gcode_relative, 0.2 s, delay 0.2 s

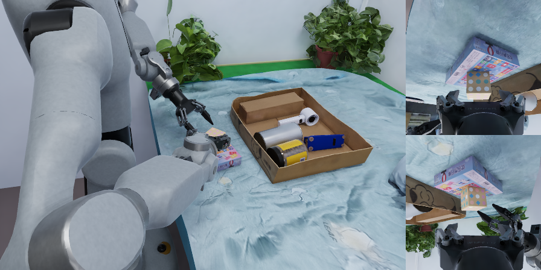R 309 -44 141, 37 85 -38, -90 43 8, 85. L 318 48 89, 51 -62 -59, 77 63 1, 86. Camera 89 -745 679, 22 77 -60, 97 -26 1

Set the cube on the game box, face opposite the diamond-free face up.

T1 G91 G1 X3.9 Y0.4 Z0.3 A0.5 B-0.9 C2.2 S85.8
T2 G91 G1 X-1.9 Y2.8 Z1.5 A-1.2 B-1.4 C0.0 S85.9
